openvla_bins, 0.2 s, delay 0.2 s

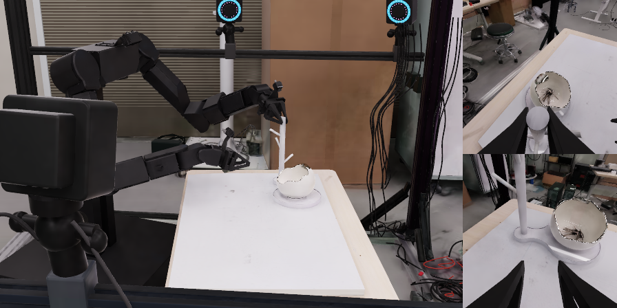R 46 29 1905, 90 20 40, 35 24 -91, 37. L 186 -119 1956, 47 67 -57, -85 17 -50, 20. Camera 819, 0 -94 -34

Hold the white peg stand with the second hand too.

140 135 135 131 130 123 118 118 130 122 129 93 116 0
